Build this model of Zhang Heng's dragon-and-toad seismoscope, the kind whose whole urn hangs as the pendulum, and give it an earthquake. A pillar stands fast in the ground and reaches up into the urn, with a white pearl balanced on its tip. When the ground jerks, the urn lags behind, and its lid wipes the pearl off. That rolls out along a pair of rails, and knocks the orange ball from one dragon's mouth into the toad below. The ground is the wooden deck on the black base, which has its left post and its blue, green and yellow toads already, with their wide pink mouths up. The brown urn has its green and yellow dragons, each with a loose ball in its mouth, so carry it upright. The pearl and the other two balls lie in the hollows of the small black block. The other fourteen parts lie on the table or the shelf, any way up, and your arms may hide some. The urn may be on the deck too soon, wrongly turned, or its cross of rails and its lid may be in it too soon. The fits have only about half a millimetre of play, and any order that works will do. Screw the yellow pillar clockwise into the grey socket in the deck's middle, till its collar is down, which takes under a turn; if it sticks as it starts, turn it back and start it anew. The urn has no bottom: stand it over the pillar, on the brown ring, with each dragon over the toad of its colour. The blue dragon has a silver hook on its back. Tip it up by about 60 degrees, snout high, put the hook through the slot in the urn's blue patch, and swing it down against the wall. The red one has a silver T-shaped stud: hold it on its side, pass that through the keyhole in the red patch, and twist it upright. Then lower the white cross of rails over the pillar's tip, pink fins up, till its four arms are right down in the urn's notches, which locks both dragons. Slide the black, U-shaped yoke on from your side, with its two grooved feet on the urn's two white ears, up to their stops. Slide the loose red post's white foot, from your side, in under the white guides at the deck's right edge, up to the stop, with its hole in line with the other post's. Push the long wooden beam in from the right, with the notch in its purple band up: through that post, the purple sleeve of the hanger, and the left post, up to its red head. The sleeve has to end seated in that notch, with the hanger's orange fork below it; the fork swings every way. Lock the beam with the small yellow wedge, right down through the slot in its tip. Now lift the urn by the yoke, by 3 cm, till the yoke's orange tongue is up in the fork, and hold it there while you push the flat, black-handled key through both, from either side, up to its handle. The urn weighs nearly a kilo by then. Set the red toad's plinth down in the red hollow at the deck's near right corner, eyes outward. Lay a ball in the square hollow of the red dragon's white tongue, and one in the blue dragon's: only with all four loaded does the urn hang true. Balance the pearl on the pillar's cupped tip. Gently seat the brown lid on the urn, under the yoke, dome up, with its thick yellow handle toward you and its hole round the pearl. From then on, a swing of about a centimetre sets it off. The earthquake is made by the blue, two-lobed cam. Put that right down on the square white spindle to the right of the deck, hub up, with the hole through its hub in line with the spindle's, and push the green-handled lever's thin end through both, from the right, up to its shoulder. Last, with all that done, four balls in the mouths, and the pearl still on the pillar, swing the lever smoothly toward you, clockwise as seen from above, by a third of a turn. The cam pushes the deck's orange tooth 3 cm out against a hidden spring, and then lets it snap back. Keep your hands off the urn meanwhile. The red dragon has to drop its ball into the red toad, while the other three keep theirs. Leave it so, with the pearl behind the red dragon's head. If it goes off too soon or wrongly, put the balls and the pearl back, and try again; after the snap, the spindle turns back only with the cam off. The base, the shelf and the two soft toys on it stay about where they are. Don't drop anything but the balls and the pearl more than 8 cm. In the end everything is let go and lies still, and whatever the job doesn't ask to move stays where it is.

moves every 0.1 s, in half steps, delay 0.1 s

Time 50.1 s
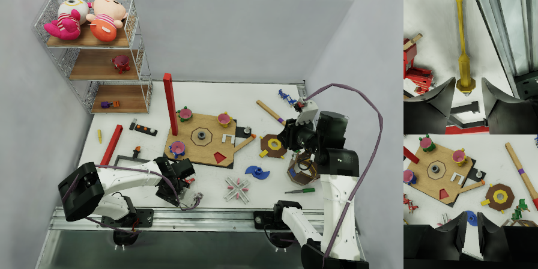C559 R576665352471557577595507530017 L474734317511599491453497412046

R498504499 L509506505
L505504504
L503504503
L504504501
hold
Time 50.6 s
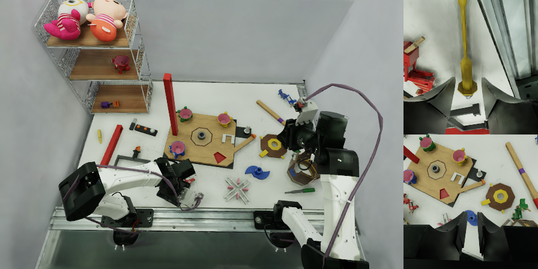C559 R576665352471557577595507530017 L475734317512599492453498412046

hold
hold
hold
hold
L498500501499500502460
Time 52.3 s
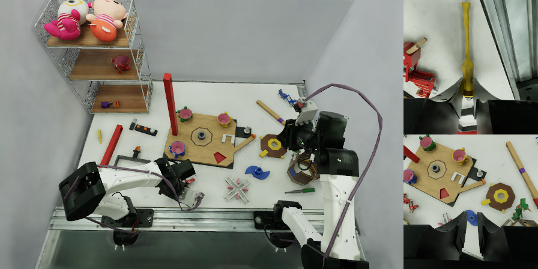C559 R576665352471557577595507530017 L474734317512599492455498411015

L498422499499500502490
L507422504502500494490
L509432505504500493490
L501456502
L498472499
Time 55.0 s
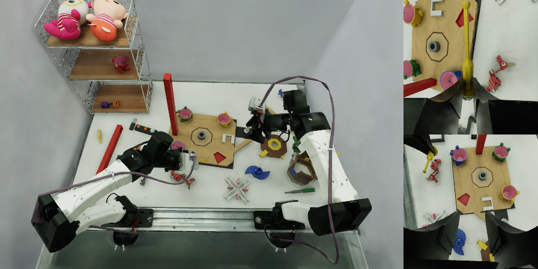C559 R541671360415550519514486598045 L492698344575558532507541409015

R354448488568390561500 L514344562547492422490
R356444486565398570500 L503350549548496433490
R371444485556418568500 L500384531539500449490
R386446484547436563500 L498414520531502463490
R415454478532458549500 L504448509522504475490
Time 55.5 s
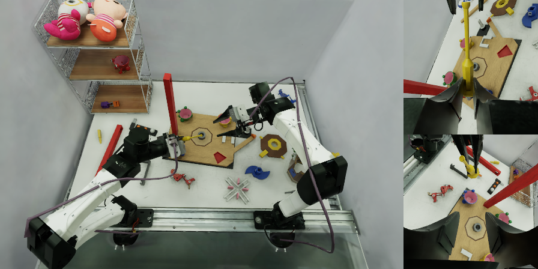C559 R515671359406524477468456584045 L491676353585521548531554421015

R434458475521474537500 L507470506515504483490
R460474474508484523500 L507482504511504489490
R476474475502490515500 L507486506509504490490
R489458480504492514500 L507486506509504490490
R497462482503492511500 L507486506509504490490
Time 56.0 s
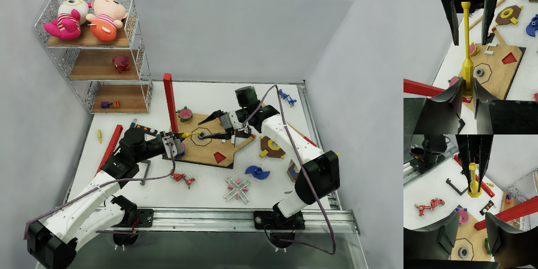C559 R505670357406515470467445577045 L491674353587516547532555422015

R501470482500492508500 L505488505508502492490
R503476482498492508500 L505486505508502494490
R503478482498492508500 L503484505507500496490
R503478482498494508500 L503488505505500497490
R504480485498494506500 L501494504
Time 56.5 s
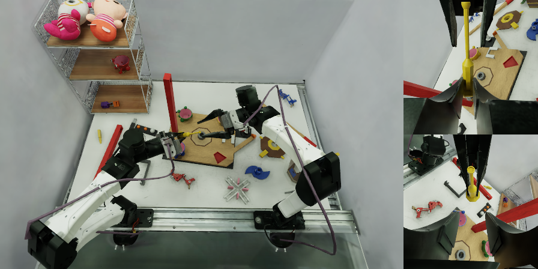C559 R505668357406513468467444576045 L491673353588512547533556424015

R503486488
R502492494
hold
hold
hold
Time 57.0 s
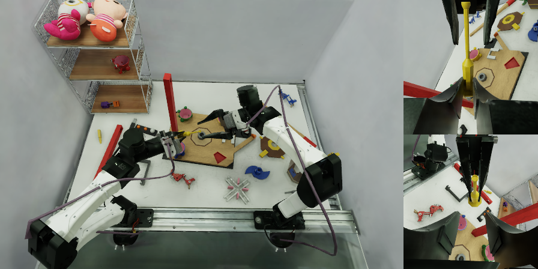C559 R505666355406511466466444576045 L492673354588512547533556424015

hold
R501498504
R501498504
hold
R499502504
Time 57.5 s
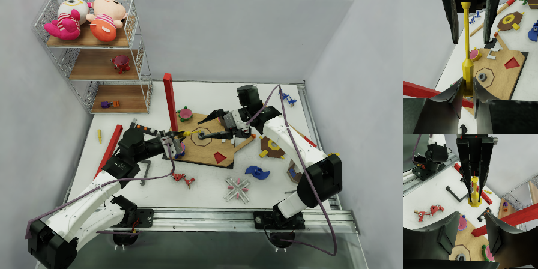C559 R505666355407511466466444576045 L492673354588512547533556424015

R499504504
R499502504
R494502507
R489500509502504501500
R475502508
R460504503502506499500
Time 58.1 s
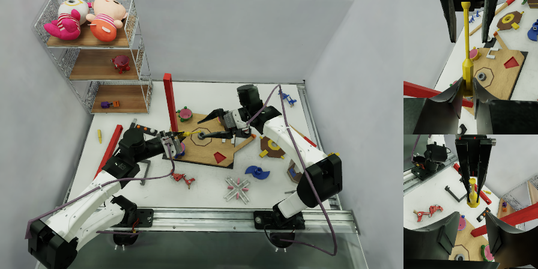C559 R505665355406510467467443575045 L492673354588512547533556424015

R448514492
R443516488
R451516490499506498500 L500496500
R458514494498506499500 L500496500
R471512500498506499500
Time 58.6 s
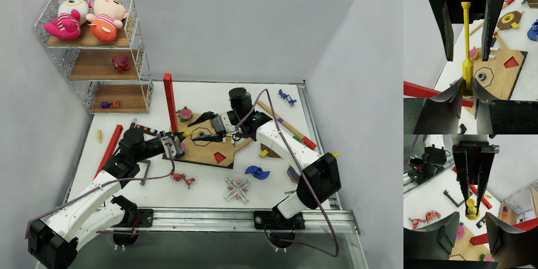C559 R495666351407511465465442574045 L492673354588512547533556424015

R481516503499506498500
R488518505497506497500
R492520506497506497500
R492520506497506497500
R492522506497506497500
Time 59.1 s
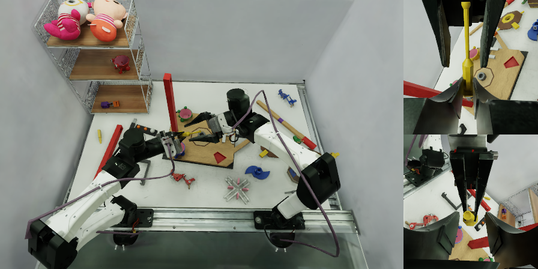C559 R494665351407510465466442574045 L491673354587512547533556424015

R494522507497506495500
R495522505497506495500
R495520505497504497500
R497516503
R499508504
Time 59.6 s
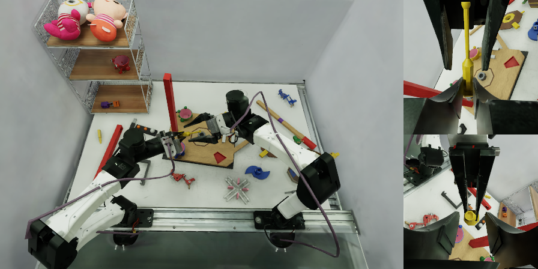C559 R493667351406511467467443575045 L491673354587512547533556424015

R499502504
hold
hold
R500500500500500500460
R500498500500500500460
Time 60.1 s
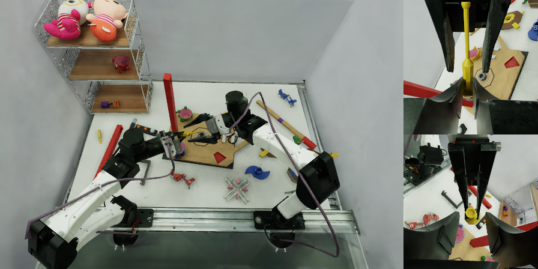C559 R493668352406511467467443575033 L491673354587512547533556424015

R500498500500500500467
R500498500500500500485
R500498500500500500485
R500498500500500500485
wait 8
L500500500500500500531
L500500500500500500531
L500500500500500500528
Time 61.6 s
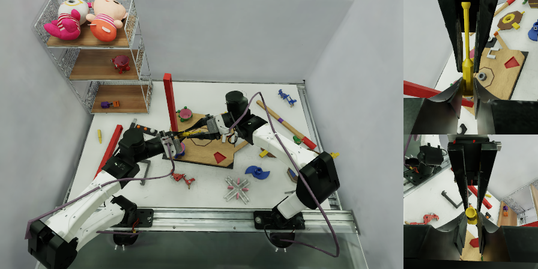C559 R493668352406511468467444576016 L491672354587512547533556424043

L500504500
L500508500
L500508500
L500508500
L500508500
L500508500
L499508498
L497508497
L487510488497502503500
L477512479495504505500
L468514474495504505500
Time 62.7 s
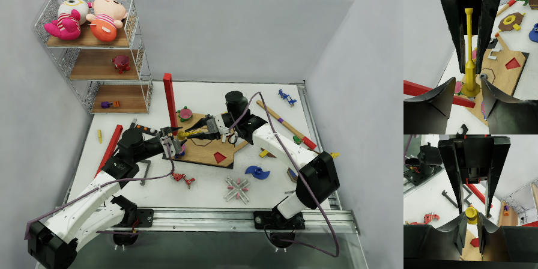C559 R493668352406511468467444576016 L490671353587510547534557425045

L465516476493504504500
L474522476493506504500
L479528478490506506500
L485532479490506506500
L486532484490506506500
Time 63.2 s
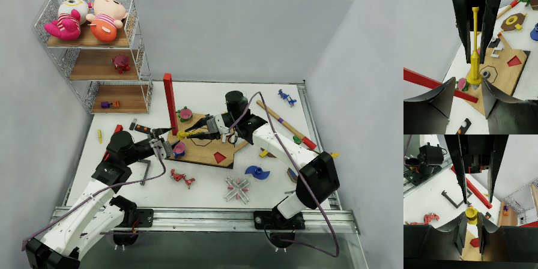C559 R493668352406511468467444576016 L485668350587508548535558427045

L485530487490504506500
L482530489490502506500
L489530489490502506500
L493530488490504506500
L498530491490504506500
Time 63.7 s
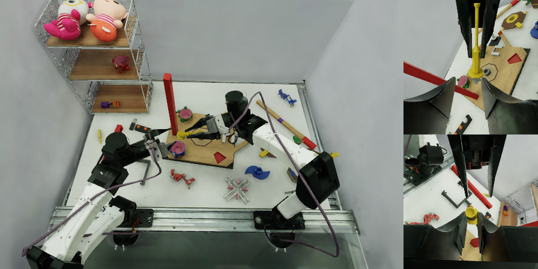C559 R493668352406511468467444576016 L482667349587508549535559427045

L500532494490504506500
L500530494491504504500
L500528494491504504500
L500526494491504504500
L499522496493502502500
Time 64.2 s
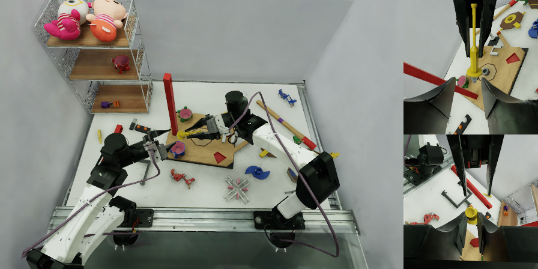C559 R493668352406511468467444576016 L481669348587509548534558426045

L501516498
L500508500
hold
L500494500
L500494500
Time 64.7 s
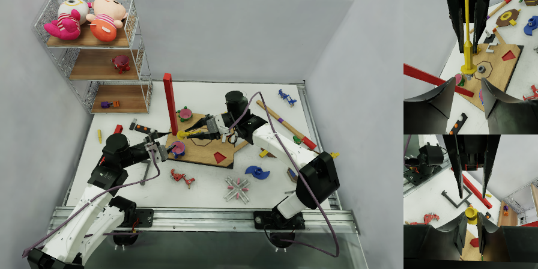C559 R493668352406511468467444576016 L481671348588512547533556424045

L500494500
L499496502
L499496502
L499496502
L499496502
L499496502
L499496502
R502506509495506496490 L495496496496498501500
R501512519492512492490 L488498490491498502500
R504532545480528482490 L466490488477488502500
R505552570468544474490 L446478487465478500500
R515582596452562464490 L424464497450460494500
R522606612439572458490 L412468504437446488500
R538618625433582456490 L408492509423434485500
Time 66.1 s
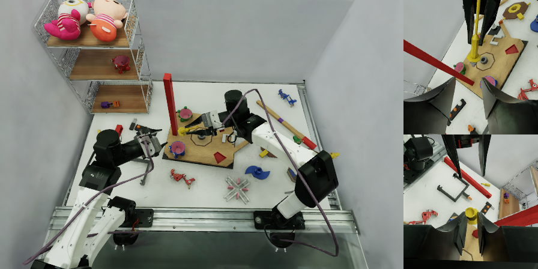C559 R492673361403519485478457588016 L470665349578518560547545424045

R551618629433588458490 L403514514413426484500
R562616619438590462490 L401530512408420480500
R566610612441590465490 L395530504408414478500
R565600595452580472490 L404522494421418478500
R560592581461570477490 L414514488433424479500
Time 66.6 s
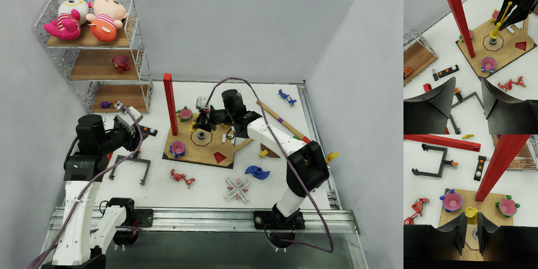C559 R500692381411541521518490598016 L452664354549543576582507444045

R546582557471550484490 L439512487452442485500
R535574537480534490490 L459510491466458488500
R526562520487520494490 L478506490479474492500
R520554510491512495490 L488502492487484494500
R518542509493510496490 L492492492495490496500
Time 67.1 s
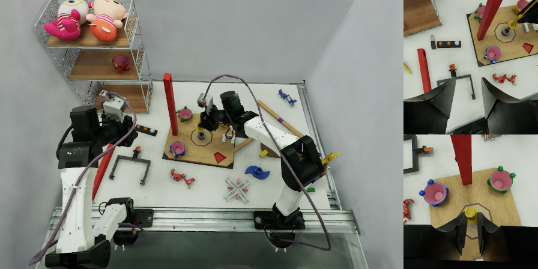C559 R504702386419549532536498593016 L444668354533557575593491465045

R516532511494508498490 L495488495499494498500
R514528508496508499490 L495488495
R514526508496506499490 L497488497
R514526508496506499490 L499488498
R515526506496506499490 L499494498
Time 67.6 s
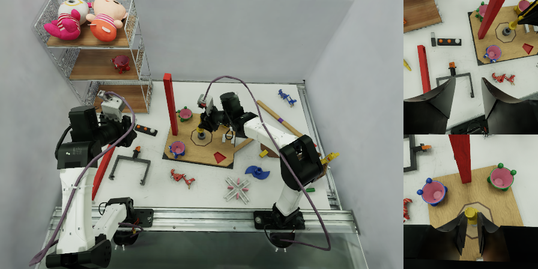C559 R505703387419549532536499593016 L443666354532557576594490467045

R513524506497506497490
R510518503497504497490
R503506503
hold
hold
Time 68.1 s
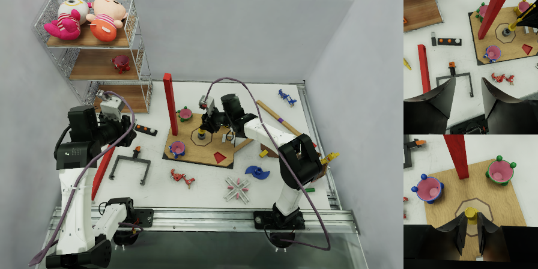C559 R506706388421551534539500592016 L443666353532557576594490468045

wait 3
R499500502
hold
R499504502
R499506502
R499508502499500502490
R499510502
R500512500
R501514498
R499514498
R499514498
